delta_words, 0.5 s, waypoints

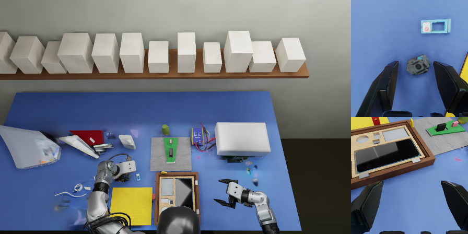R 177 1001 170, -81 50 29, 34 1 94, 75. L -238 1083 258, 33 94 6, 21 -1 -98, 43. Camera 1095, -1 89 46, 100 1 0

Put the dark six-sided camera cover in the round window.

R right 0 tipaway 0 open 1 L left 1 near 1 ccw 1 close 43
